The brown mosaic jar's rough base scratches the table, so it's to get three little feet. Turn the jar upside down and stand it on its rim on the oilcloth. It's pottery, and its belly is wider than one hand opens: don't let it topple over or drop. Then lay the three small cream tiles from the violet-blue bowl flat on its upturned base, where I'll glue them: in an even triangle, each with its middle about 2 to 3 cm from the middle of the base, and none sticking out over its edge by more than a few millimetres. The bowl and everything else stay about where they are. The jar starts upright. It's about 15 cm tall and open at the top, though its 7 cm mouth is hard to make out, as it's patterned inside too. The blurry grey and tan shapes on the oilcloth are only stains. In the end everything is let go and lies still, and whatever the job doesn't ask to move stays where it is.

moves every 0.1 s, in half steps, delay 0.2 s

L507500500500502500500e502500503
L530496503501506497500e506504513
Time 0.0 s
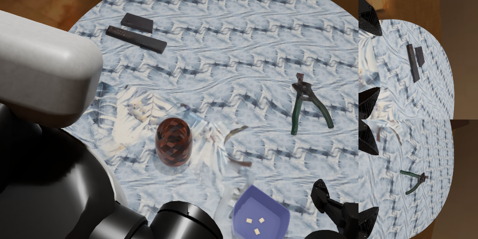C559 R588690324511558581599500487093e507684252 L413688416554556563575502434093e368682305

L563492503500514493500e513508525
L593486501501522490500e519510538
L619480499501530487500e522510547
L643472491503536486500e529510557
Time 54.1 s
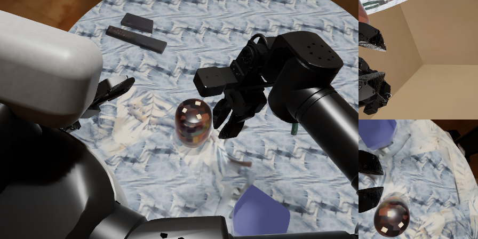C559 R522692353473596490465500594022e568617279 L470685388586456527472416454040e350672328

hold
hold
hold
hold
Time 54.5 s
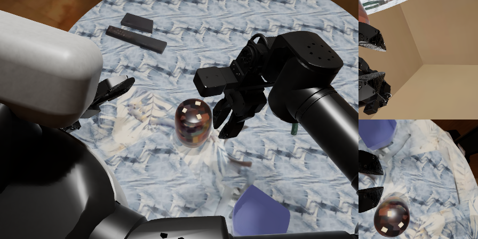C559 R522692353473596490465500594022e568617279 L470685388586456527472416454040e350672328

done
